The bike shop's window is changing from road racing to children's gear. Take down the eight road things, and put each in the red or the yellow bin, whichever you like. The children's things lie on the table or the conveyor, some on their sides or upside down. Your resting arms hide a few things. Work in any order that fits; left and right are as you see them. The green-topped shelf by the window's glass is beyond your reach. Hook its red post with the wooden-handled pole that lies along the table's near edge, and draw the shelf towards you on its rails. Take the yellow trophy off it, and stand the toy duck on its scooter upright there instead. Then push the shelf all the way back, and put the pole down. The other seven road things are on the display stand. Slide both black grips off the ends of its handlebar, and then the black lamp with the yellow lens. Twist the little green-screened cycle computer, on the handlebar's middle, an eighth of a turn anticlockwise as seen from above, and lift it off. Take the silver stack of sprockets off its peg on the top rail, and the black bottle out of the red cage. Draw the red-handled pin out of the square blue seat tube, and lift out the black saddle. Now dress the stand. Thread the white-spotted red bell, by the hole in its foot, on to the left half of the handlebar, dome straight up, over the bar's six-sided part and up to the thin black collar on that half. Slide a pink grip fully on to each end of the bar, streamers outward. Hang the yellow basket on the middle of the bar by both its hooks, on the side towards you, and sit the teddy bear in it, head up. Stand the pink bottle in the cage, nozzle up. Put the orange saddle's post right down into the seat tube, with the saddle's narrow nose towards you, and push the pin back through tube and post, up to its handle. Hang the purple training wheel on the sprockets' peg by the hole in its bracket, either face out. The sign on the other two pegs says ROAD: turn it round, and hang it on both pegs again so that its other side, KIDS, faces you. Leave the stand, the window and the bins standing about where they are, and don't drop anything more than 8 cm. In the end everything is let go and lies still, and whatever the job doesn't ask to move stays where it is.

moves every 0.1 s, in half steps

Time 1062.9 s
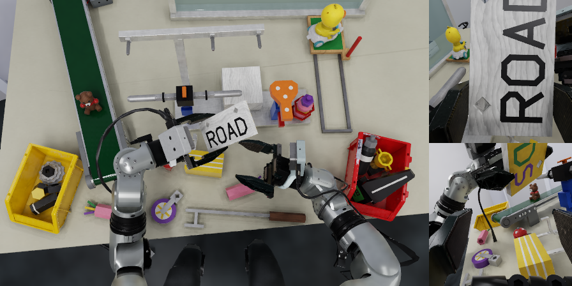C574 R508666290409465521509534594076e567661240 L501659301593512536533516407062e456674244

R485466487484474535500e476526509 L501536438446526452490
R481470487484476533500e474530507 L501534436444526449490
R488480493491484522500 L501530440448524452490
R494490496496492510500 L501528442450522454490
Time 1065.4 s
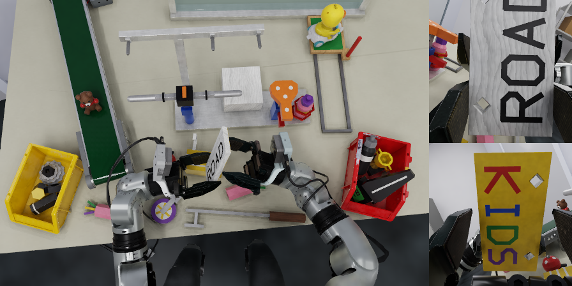C574 R500659289414450514491542590076e561666243 L500668286596481519510458410062e458681233

R478490501e488510501
R476484503
R482488503500500500477
R490492502500500500477
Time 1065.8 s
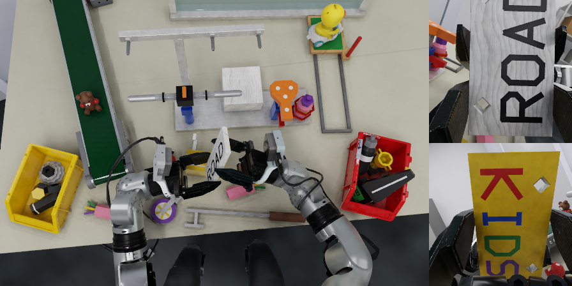C574 R497658290414451514491542590064e559668243 L500668286596482519510458410062e458681233

R496496500502500500486
R496496500502500500491
R498496500502500500491
R498496500500500500491
R498496500
hold
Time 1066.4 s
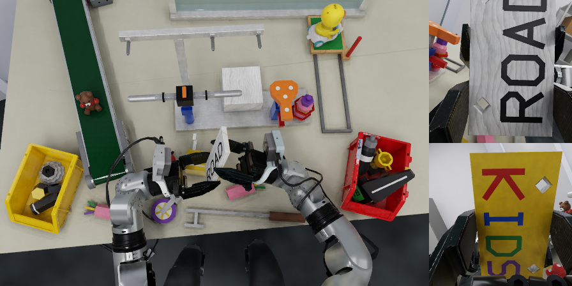C574 R496657290414451514491542590062e559668243 L500668286596481519510458410062e457681233

hold
hold
L500502500500498500515
L500502500500498500515
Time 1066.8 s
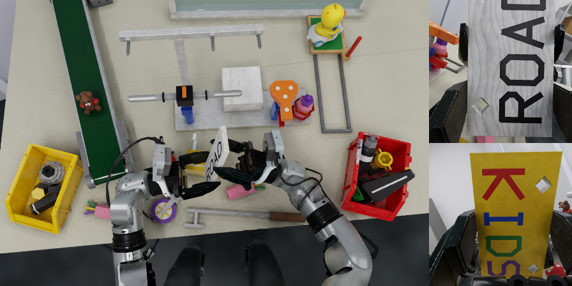C574 R496657290414451514491542590062e559667243 L500668286596481519509458410070e458681233

L500500500500500500511
L498504502
L498504502
L498502502
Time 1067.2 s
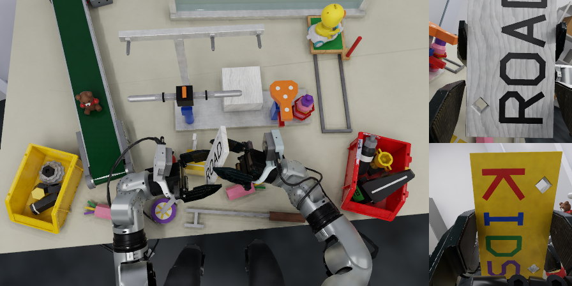C574 R496657290414451514491542590062e559667243 L500668285596481519509458410076e457681233

hold
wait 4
L478504497
L456508492
L436510493504494502500
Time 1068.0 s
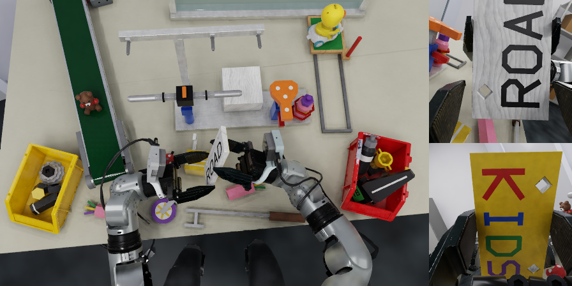C574 R496657290414451514491542590062e559667243 L496669285597483519510458410076e455681232

L432508497506492504500
R498498504511502488490 L429502511511484513500e451484484
R496494510521504479490 L431498521517476521500e451480486
R493492514532508467490 L429496527519470525500
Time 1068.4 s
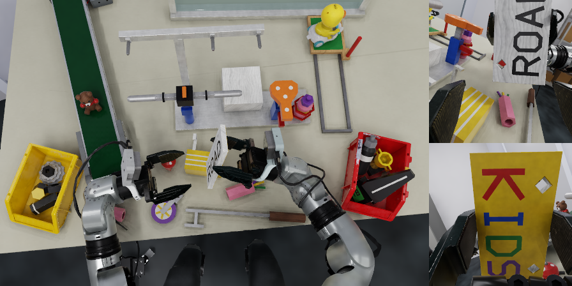C574 R496657291411456512495536593062e560665244 L483671287596493528524466409076e447678230

R493492518534510463490 L429494531517468525500
R495492516536512464490 L408490538513460525500
R493490516536510466490 L394492541509454524500
R495490516536510466490 L372486542507444520500
